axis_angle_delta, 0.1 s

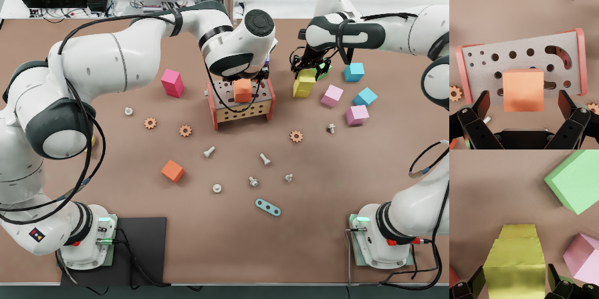R 577 -309 95, -25 2 -97, -9 -100 0, 80. L 462 -38 238, 22 3 -97, 7 -100 -2, 88. Camera -87 27 1040, 35 0 -94, 0 -100 0

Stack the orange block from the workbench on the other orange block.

right position: 0.0 0.0 0.0; rotation: -0.35 -0.31 -0.89 0.1; gripper: 8.0
left position: 0.0 -0.1 -2.2; rotation: -0.65 -0.76 0.03 0.9
